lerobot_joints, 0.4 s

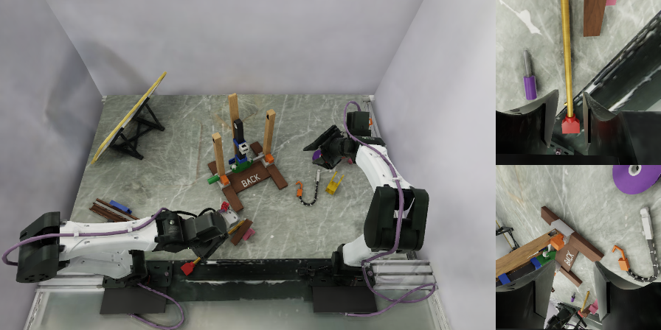R joints -4 87 60 -30 -22 47, 359 -241 134, 54 34 -77, -51 -59 -62, 50. L joints -74 66 36 -35 -9 -22, 75 90 61, 27 -36 -89, -76 -65 3, 32. Camera -180 -11 963, 51 -2 -86, -1 -100 1
{"right_j1.pos": -3.8, "right_j2.pos": 87.3, "right_j3.pos": 60.1, "right_j4.pos": -29.8, "right_j5.pos": -22.2, "right_j6.pos": 47.5, "right_grip.pos": 58, "left_j1.pos": -74.4, "left_j2.pos": 65.7, "left_j3.pos": 36.0, "left_j4.pos": -35.4, "left_j5.pos": -9.3, "left_j6.pos": -22.4, "left_grip.pos": 37}

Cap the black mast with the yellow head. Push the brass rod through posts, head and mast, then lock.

{"right_j1.pos": -6.3, "right_j2.pos": 96.9, "right_j3.pos": 77.1, "right_j4.pos": -58.7, "right_j5.pos": -8.4, "right_j6.pos": 34.4, "right_grip.pos": 58, "left_j1.pos": -74.5, "left_j2.pos": 65.6, "left_j3.pos": 35.2, "left_j4.pos": -33.9, "left_j5.pos": -11.8, "left_j6.pos": -23.6, "left_grip.pos": 37}
